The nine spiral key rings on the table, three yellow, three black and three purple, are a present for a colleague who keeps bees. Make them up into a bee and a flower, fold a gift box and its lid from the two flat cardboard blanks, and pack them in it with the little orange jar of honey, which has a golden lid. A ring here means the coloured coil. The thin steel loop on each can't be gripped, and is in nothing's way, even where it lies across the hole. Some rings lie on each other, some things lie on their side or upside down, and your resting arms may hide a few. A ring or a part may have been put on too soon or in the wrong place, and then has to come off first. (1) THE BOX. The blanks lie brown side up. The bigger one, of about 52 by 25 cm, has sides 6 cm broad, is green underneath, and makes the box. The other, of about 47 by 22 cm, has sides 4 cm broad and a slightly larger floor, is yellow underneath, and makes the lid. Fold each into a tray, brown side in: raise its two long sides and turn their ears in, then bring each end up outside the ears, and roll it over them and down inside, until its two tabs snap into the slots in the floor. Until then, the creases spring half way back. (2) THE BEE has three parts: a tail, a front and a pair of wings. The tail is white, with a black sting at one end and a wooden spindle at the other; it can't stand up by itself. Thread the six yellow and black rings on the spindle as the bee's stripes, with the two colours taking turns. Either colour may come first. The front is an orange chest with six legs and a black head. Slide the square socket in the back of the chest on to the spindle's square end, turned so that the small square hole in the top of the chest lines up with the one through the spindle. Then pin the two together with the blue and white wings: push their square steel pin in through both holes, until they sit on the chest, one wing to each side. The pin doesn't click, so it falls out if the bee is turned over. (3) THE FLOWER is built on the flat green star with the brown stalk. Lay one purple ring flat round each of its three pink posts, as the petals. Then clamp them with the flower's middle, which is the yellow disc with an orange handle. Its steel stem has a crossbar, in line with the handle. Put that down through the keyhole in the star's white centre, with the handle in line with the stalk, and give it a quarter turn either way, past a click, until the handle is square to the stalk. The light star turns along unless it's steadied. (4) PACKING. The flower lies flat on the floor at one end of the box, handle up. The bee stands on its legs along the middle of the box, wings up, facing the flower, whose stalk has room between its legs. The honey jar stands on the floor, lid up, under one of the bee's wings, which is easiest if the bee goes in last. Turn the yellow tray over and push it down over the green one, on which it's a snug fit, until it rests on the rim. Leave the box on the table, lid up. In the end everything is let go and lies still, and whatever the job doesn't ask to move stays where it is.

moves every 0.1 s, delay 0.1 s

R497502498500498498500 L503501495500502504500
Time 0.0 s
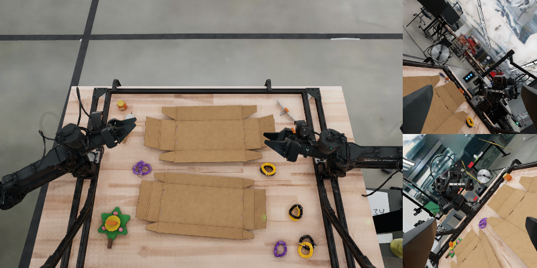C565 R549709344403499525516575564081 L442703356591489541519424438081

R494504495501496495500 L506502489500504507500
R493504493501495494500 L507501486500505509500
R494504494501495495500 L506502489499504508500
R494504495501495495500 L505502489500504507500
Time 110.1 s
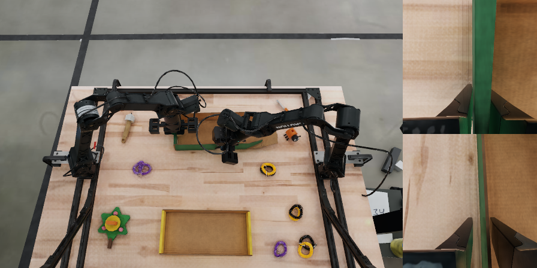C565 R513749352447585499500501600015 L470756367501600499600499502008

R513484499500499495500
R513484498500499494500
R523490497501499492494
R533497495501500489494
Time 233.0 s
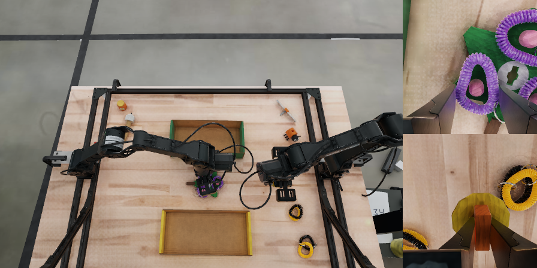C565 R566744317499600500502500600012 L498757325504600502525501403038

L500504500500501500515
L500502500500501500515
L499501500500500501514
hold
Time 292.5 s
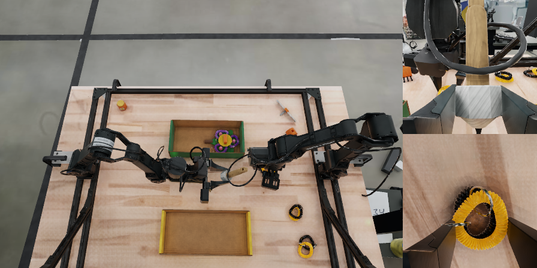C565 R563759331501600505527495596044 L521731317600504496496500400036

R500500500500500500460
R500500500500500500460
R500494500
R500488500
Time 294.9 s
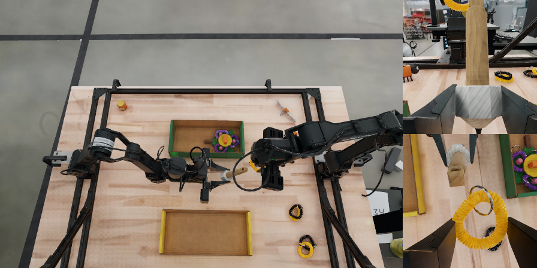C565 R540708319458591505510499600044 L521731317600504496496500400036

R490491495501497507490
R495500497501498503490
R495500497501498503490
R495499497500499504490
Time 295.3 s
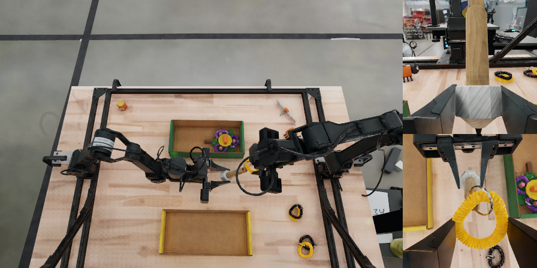C565 R537706317451587504506499600044 L521731317600504496496500400036

R495499498500499504490
R496500499500499503490
hold
hold
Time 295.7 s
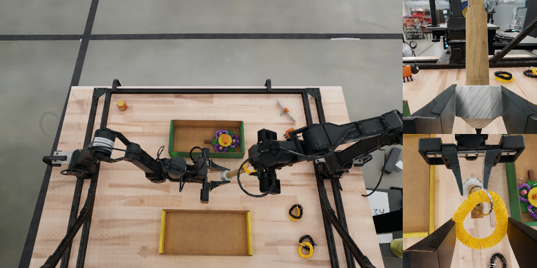C565 R535706317448585504505499600044 L521731317600504496496500400036

hold
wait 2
R496506500
R492512500
R486522500
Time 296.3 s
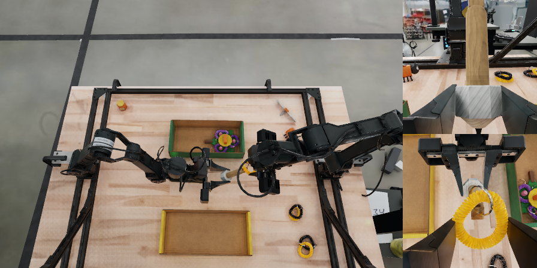C565 R534707317448585504505499600044 L521731317600504496496500400036

R482529501
R483526501
R484524500
R485523501500501501490
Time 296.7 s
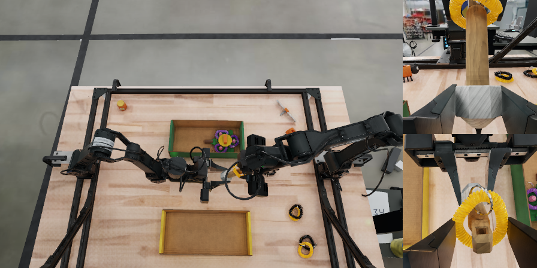C565 R527718317448585504506499600044 L521731317600504496496500400036

R486522500
R489516500
R494508500500500500516
R499502500500500499516
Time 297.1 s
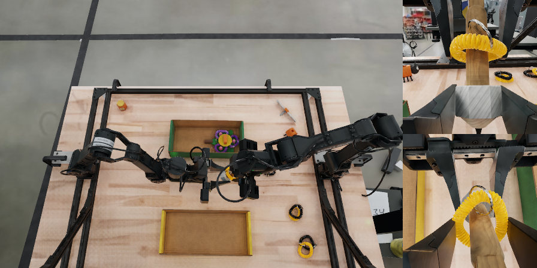C565 R523725317447585504506499600051 L521731317600504496496500400036

R500500500500500500514
hold
hold
hold
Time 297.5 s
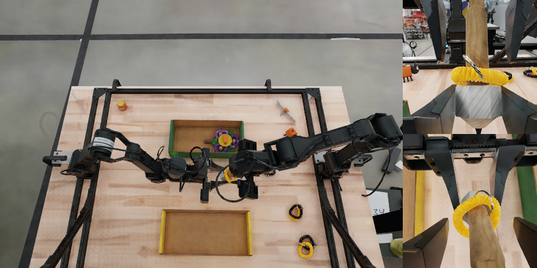C565 R523725317447585504506499600058 L521731317600504496496500400036

hold
R508487499500500500522
R516475499500500500522
R513481499500499500514
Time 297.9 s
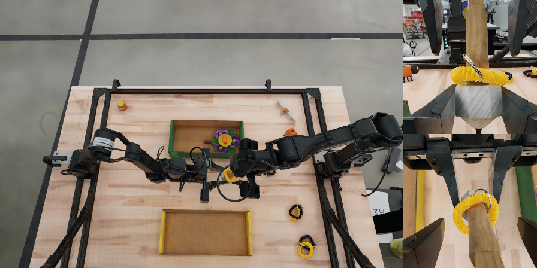C565 R526720317447585504506499600078 L521731317600504496496500400036

R504494500
hold
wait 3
R505504503500500498500
R520514510501500495500
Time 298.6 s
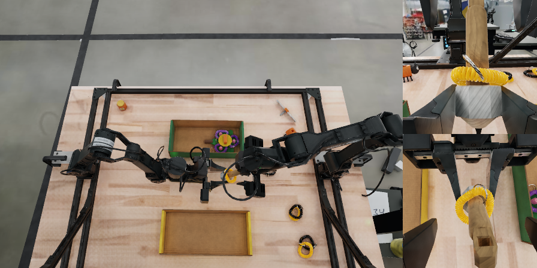C565 R527718317448585504506499600080 L521731317600504496496500400036

R538526518501499491500
R554536523501499488500
R563541523500499487500
R566543519498499487500
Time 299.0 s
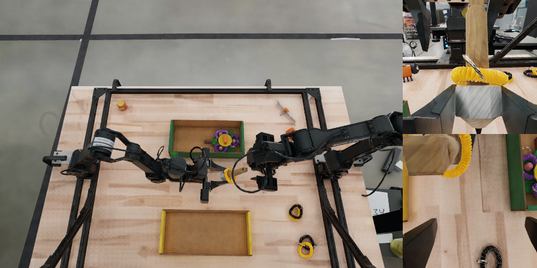C565 R547731326461592504505497600080 L521731317600504496496500400036

R562541513497499488500
R550534507497499490500
R531522503499499493500
R512508501
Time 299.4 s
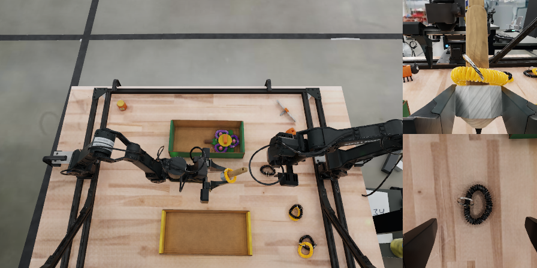C565 R567744330474597501503500600080 L521731317600504496496500400036

R503501500
hold
hold
hold
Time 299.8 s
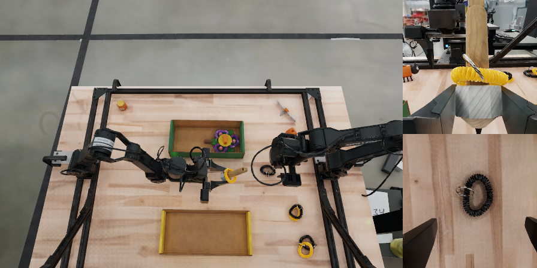C565 R568744330474597501503500600080 L521731317600504496496500400036

R497507500500500501496
R494515501
R493520501500500500492
R493520501500500500494
R494520501500500500492
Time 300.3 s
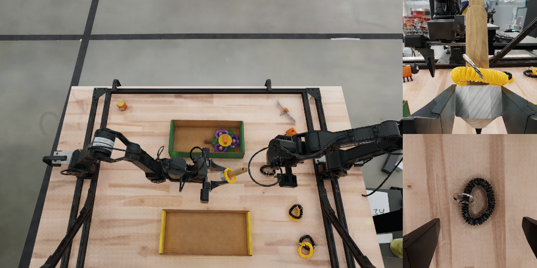C565 R565751330474596501503500600071 L521731317600504496496500400036

R494519501499500500495
R495516501
R496514500
R496513500
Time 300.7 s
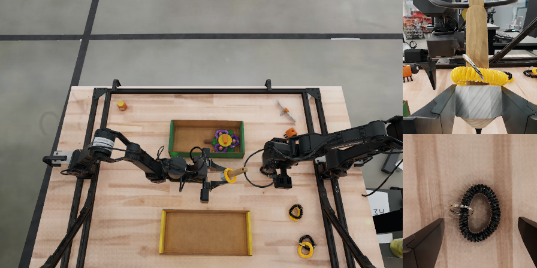C565 R563758331474596500503500600067 L521731317600504496496500400036

R497513500
R498507500501500500460
R500503500501500500460
R500500500500500500460
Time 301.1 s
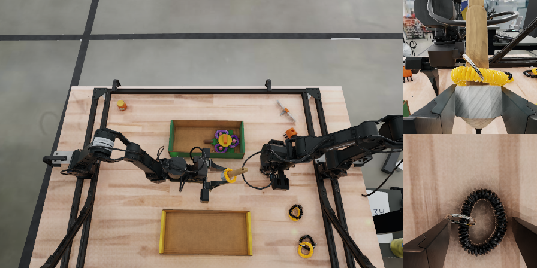C565 R562761330474596500502500600039 L521731317600504496496500400036

R500500501500501500462
R500500501500500500462
R500500500500500500462
R500494500
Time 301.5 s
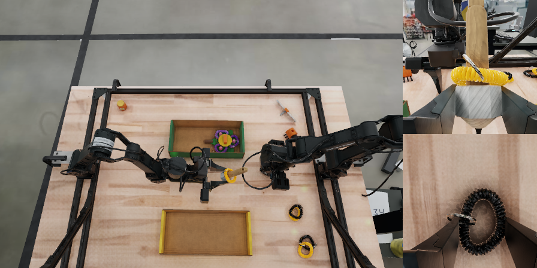C565 R562761330474596501503500600039 L521731317600504496496500400036

R500488500
R500482500
R499480500
R500488500
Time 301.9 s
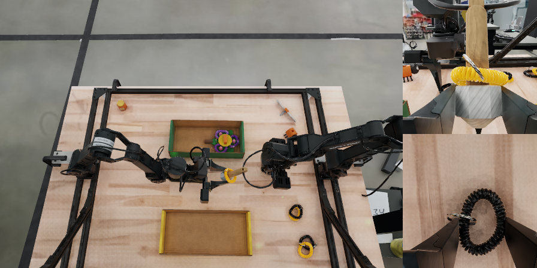C565 R563755330474597501503500600039 L521731317600504496496500400036

R500496500
hold
hold
R493481496500499502490
R486462493501497503490
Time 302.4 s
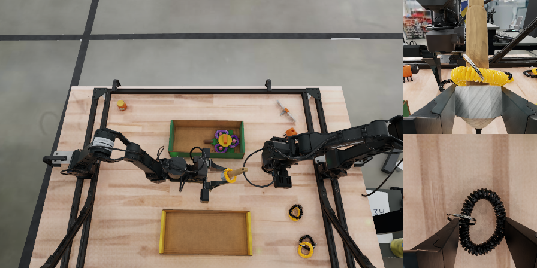C565 R562752330473596501502500600039 L521731317600504496496500400036

R481451491501495506490
R481452491502493508490
R481453491502491511490
R481454491503490513490
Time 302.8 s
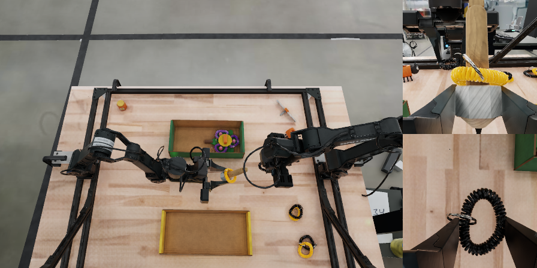C565 R554733326463593499493498600039 L521731317600504496496500400036

R481457491503489513490
R481459490503489514490
R482464491503490514490
R482466491503490514490
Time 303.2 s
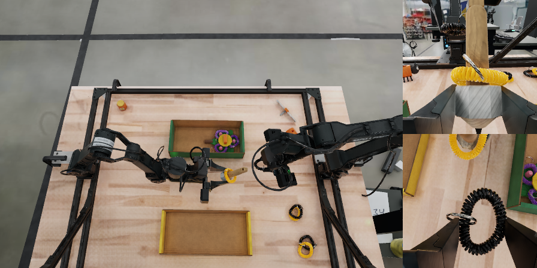C565 R547717322447585496480492598039 L521731317600504496496500400036

R481468491503490513490
R480470490504490514490
R484480492503493510490
R489492494501496506490
